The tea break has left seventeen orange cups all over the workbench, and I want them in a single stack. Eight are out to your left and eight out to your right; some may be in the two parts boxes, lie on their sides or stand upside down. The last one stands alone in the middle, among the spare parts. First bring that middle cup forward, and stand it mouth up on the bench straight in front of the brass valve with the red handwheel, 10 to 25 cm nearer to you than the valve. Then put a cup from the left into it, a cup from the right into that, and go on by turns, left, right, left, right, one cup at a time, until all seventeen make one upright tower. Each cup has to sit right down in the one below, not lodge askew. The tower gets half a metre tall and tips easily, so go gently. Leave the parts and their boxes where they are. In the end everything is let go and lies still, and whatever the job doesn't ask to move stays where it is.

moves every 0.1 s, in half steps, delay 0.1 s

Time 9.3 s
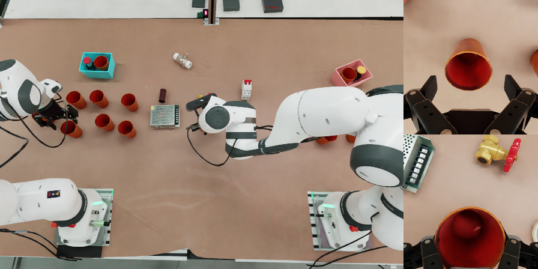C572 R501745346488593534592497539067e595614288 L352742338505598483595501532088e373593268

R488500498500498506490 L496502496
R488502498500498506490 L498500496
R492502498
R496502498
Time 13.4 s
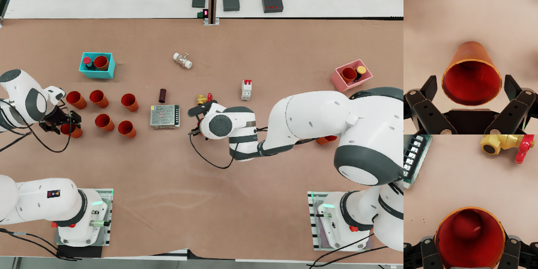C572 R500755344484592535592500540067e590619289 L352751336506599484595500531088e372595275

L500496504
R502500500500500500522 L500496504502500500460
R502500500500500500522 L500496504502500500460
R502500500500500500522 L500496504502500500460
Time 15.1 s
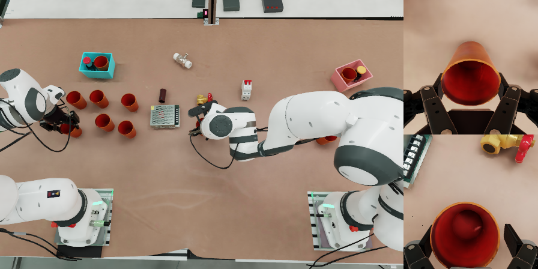C572 R500755344484592535592501540088e591617288 L351750337506599485595500531069e372594273

R534400477496502498500 L508394494
R567378463490504494500 L512360494
R627394460482508492500 L552346493504510502490
R675416461478510490500 L588348492508520502490
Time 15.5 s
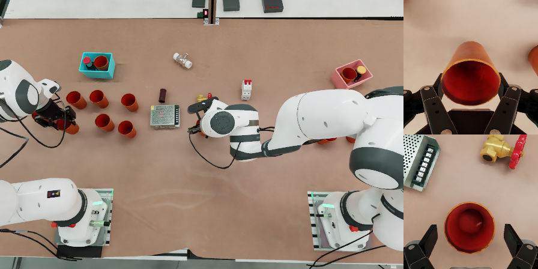C572 R502742342484593533593503537088e599611285 L353735338508598484595497530069e375593262

R713450466474510488500 L632386491510530502490
R729474466472512487500 L662426487510534502490
R727484466472512489500 L680468483510534502490
R719486466472512489500 L682494481508532502490
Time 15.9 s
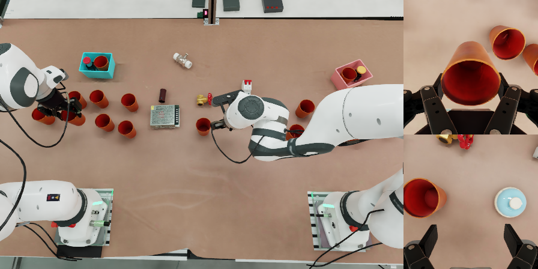C572 R531736341490597522595503530088e615600279 L376720340507599489599494511068e378593245

R713484468474510492500 L678504483508532502490
R709482468474510492500 L674506491510530502490
R705480470474510494500 L672506495510530502490
R703480472474510494500 L672506497510530500490
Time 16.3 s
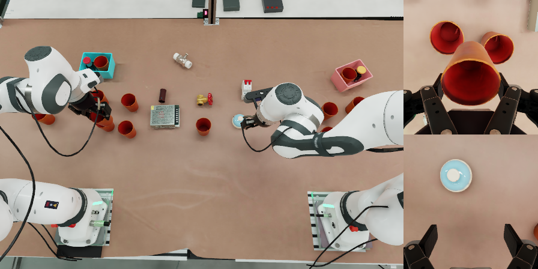C572 R562737339496599510597502523088e629595271 L404719338507599492599492490068e378594242

R701480474474512496500 L674508503510530500490
R697480474474512498500 L678508509508530500490
R689480474474512500500 L682510513506530500490
R681480471476510500500 L688514516506532500490
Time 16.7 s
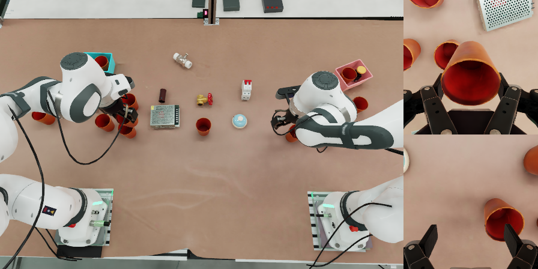C572 R593736338501600498599499515088e639593264 L430718337507600497595492470068e380593246

R665482473476510502500 L692516518506532500490
R651482475478508500500 L694518516504530498490
R632488481482506500500 L688518518504530500490
R620492482486504500500 L680516519506530500490
